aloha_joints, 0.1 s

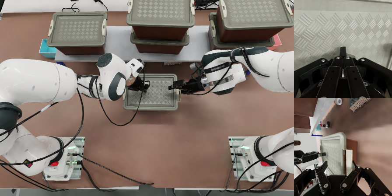R joints 34 6 14 -146 111 148 -55, 305 -91 133, 2 76 -65, -3 -64 -76, 88. L joints -37 8 -19 -140 -43 164 -15, 308 64 142, 0 -41 -91, -2 -91 41, 1. Camera -43 32 1036, 32 2 -95, 0 -100 -3
[-0.638, 0.140, -0.331, -2.449, -0.754, 2.868, -0.257, 0.01, 0.586, 0.102, 0.236, -2.544, 1.942, 2.588, -0.961, 1.00]

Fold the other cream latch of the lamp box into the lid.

[-0.637, 0.168, -0.333, -2.430, -0.767, 2.874, -0.237, 0.00, 0.578, 0.044, 0.231, -2.561, 1.866, 2.573, -0.891, 1.00]
